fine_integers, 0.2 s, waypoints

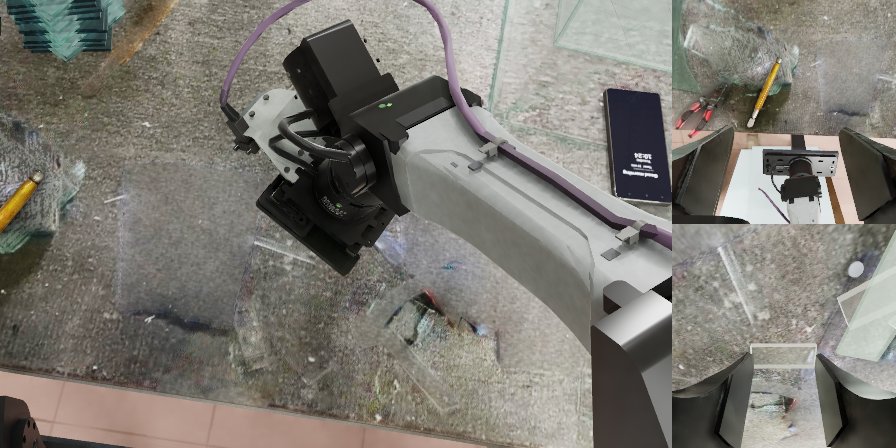R 259 -23 42, 13 25 -96, 89 -46 0, 51. L 272 278 296, 43 1 -90, 1 -100 -1, 87. Camera 1 2 699, 38 -2 -93, 13 -99 8
25854,-2260,4221,-25421,-15481,-3659,5071,27197,27806,29630,-30554,-202,-6884,8700

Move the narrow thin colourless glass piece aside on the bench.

25975,-1034,3675,-24825,-15713,-4275,4004,27193,27805,29632,-30555,-202,-6885,8700
